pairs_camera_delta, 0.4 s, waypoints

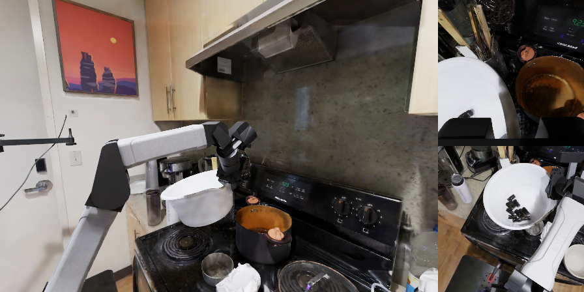R 38 145 608, 17 52 84, 92 21 -32, 12. Camera 530, -1 -99 -14

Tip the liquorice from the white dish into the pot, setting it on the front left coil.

position x=+66 y=-59 z=-50 rotation rx=-2.5 ry=+16.6 rz=-15.9 grip=-12
